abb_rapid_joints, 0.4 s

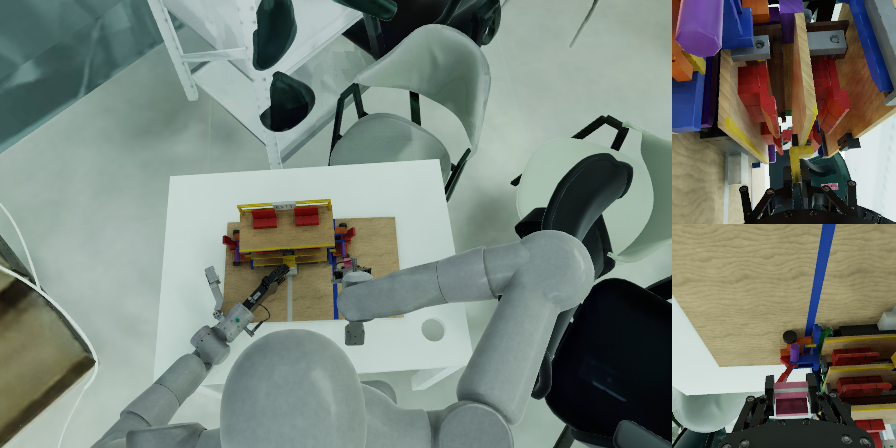R joints 99 32 -125 -120 -35 14 63, 393 -93 128, 49 0 -87, 1 100 0, 29. L joints -6 36 48 -77 -114 11 -36, 427 73 69, 70 -72 3, -4 0 100, 8. Camera 18 -35 1278, 40 -2 -92, -7 -100 -1
T_ROB_R: MoveAbsJ [98.6,32.4,-124.6,-120.5,-35.5,13.6,62.8], vmax, fine, tool0;
T_ROB_R: g_MoveTo 29.2;
T_ROB_L: MoveAbsJ [-5.6,35.8,48.5,-76.8,-114.3,10.5,-35.8], vmax, fine, tool0;
T_ROB_L: g_MoveTo 7.5;

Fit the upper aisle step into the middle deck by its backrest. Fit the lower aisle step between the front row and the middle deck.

T_ROB_R: g_MoveTo 0.0;
T_ROB_L: MoveAbsJ [-6.3,34.7,48.9,-74.4,-113.6,10.9,-37.1], vmax, fine, tool0;
T_ROB_L: g_MoveTo 0.0;
